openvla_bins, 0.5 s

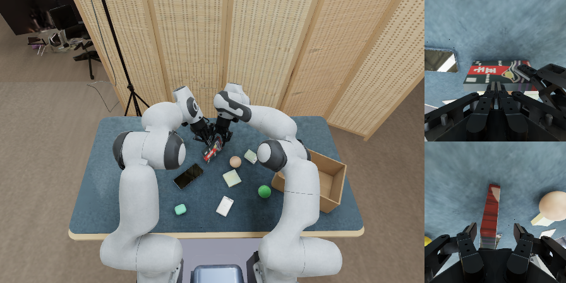R 28 5 1335, -26 89 38, 77 42 -48, 60. L -24 4 1297, 40 76 52, 65 -63 43, 1. Camera 1189, 2 -56 -83

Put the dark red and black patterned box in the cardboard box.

128 128 129 128 128 128 60 127 128 128 128 128 128 1
